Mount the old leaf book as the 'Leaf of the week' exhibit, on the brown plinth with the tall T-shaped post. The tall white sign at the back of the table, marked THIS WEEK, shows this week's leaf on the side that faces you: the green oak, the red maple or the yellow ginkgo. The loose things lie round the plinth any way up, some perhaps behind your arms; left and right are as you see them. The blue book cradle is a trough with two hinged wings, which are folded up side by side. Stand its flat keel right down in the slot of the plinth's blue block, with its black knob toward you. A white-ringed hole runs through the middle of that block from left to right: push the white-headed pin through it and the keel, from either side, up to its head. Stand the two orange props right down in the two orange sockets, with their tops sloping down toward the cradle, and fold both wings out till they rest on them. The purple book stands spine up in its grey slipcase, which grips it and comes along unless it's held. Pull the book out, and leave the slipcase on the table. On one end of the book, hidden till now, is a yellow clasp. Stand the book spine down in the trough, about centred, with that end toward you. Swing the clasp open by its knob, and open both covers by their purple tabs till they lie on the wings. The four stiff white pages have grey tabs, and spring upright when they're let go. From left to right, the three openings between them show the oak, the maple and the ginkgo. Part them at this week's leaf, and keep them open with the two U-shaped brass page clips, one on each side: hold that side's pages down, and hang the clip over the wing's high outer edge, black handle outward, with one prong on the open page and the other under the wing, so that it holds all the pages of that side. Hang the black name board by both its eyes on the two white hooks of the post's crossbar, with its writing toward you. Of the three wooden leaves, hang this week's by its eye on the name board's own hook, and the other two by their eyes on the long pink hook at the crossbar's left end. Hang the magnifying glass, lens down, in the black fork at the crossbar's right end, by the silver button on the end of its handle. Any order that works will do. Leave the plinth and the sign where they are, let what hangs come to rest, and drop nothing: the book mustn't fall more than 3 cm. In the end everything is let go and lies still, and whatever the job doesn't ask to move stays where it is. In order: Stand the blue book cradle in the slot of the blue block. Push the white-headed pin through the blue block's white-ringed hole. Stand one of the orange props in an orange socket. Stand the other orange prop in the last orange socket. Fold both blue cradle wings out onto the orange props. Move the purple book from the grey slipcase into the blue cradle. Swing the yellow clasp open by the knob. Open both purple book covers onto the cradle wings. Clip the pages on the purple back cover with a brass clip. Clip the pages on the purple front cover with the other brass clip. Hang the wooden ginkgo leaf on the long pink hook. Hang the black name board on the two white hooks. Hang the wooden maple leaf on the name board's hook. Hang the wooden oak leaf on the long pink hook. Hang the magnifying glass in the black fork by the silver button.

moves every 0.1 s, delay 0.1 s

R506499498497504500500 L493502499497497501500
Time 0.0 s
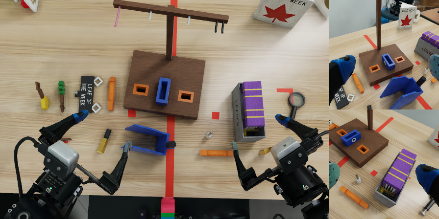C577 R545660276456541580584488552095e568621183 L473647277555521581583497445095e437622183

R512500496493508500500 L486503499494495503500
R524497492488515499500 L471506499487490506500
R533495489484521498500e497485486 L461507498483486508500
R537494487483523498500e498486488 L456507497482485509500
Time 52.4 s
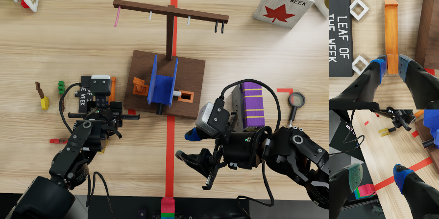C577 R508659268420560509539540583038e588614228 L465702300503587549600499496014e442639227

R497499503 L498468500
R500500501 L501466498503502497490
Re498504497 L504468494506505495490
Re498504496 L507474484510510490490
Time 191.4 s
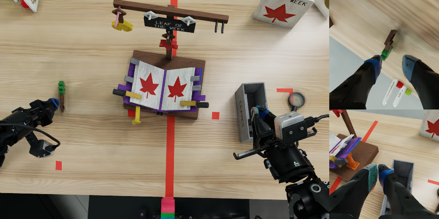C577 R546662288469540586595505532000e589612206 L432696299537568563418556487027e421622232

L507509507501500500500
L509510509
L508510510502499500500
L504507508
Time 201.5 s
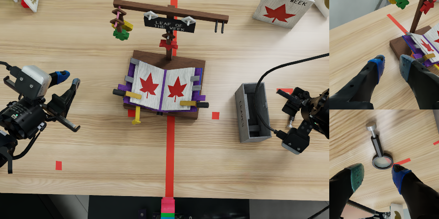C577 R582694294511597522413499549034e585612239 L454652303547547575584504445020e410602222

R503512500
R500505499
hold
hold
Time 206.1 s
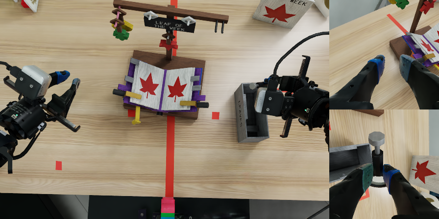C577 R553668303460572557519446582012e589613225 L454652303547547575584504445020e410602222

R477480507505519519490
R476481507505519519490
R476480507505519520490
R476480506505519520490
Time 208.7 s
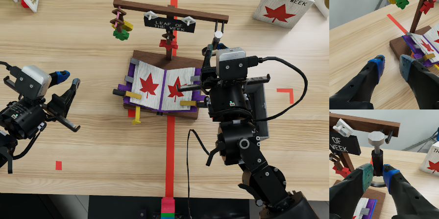C577 R524647316488530594599497514011e560640222 L454652303547547575584504445020e410602222

R503499511e494502506
R503500511e493502506
R502499511
R501501509
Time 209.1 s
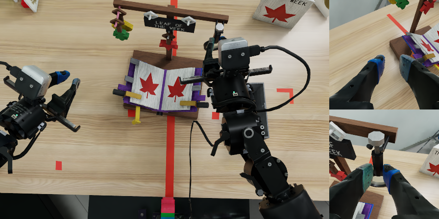C577 R526647320487531594599496515011e560640225 L454652303547547575584504445020e410602222

R500503506
R500505502
R500503501
hold
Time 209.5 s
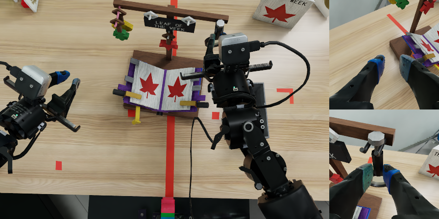C577 R526648322487531594599496515011e559640226 L454652303547547575584504445020e410602222

hold
hold
hold
R499501500499500500514
R499501500500500499514
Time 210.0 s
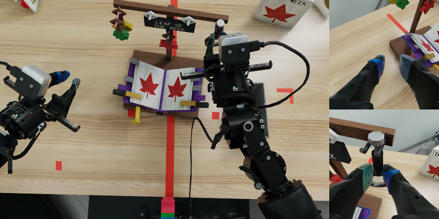C577 R526648322487531594599496515013e559640226 L454652303547547575584504445020e410602222

R500500500500500500510
hold
hold
hold
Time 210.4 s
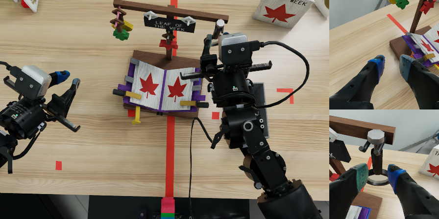C577 R526649322487531594599496514023e559640225 L454652303547547575584504445020e410602222

hold
R501498495
R501497490
R503495480
R506494472
R519500468499499499500
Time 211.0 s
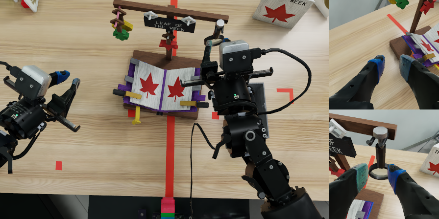C577 R526646315486531594599497515023e563638220 L454652303547547575584504445020e410602222

R530508467498497500500
R539516465497496499500
R541518464497496499500
R541519466497496499500
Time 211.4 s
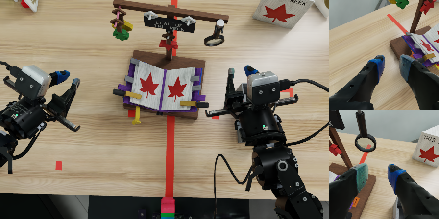C577 R540651301482534592598498520023e573631206 L454652303547547575584504445020e410602222

R538518469497496499500
R528514477497498498500
R519511485497499498500e504488487
R508505493
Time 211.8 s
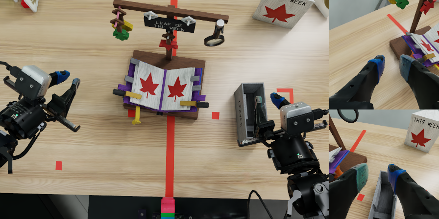C577 R551656292478536590597497525023e579621197 L454652303547547575584504445020e410602222

R505501498
hold
hold
hold
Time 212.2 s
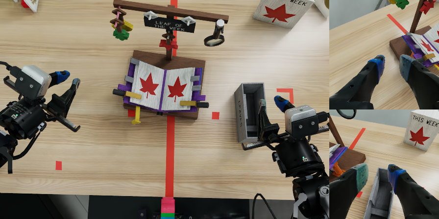C577 R552657291478537590597497525023e579621196 L454652303547547575584504445020e410602222

hold
hold
hold
hold
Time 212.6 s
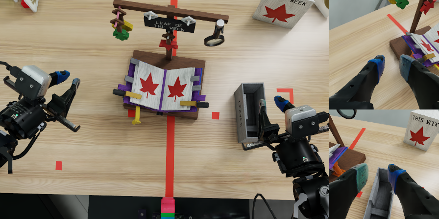C577 R552657291478537590597497525023e579620196 L454652303547547575584504445020e410602222

hold
hold
hold
hold
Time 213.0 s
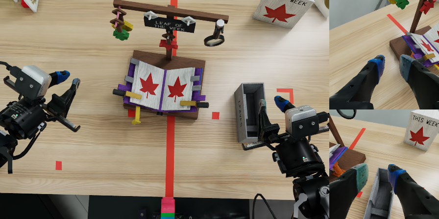C577 R552657291478537590597497525023e579620196 L454652303547547575584503445020e410602222

hold
hold
hold
hold
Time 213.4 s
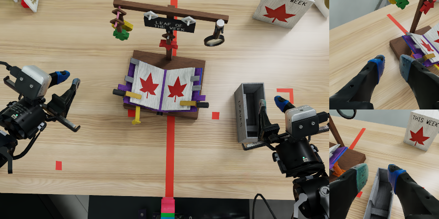C577 R552656291478537590597497525023e579620196 L454652303547547575584503445020e410602222

done
